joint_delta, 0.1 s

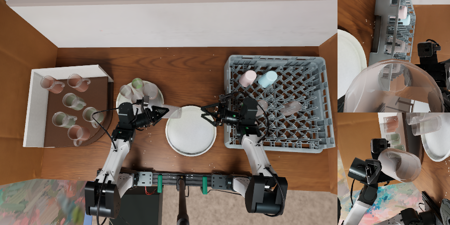R joints 1 86 44 6 -77 64, 315 -92 226, 19 97 -14, -17 -10 -98, 87. L joints -5 78 39 4 59 -60, 317 85 205, 37 -88 -31, 11 -29 95, 63. Camera 146 7 1042, 20 7 -98, 3 -100 -6

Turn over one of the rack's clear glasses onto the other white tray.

R453497576223513233501 L446511632255442809490
